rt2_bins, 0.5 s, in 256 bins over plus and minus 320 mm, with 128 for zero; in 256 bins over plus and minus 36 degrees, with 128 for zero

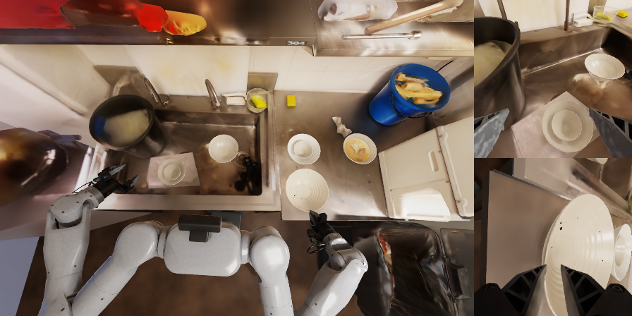R 122 -436 245, 67 19 -71, 71 9 70, 14. L 254 393 332, 74 -33 -58, -41 -91 0, 83. Camera 89 -96 1140, 30 2 -95, 6 -100 0

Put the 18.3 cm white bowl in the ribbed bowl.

0 128 129 140 128 128 128 212 128 128 128 128 128 128 0
